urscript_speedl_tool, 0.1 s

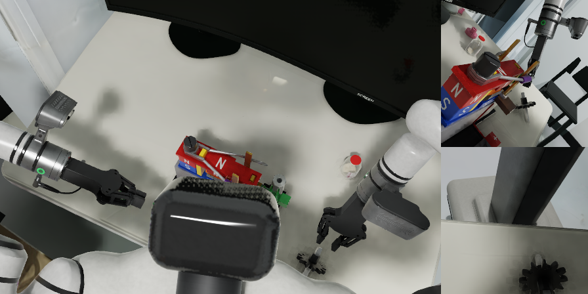R 212 902 222, -37 86 -36, -89 -22 40, 26. L -146 792 269, 88 37 -29, 3 -66 -75, 12. Camera 981, 0 91 42, 100 0 0

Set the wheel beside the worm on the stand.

speedl(in_tool([0.008, -0.010, 0.002, 0.01, 0.04, 0.04]), a=5) # right
rq_move(151) # right
speedl(in_tool([0.000, 0.000, 0.000, 0.00, 0.00, 0.00]), a=5) # left
rq_move(203) # left
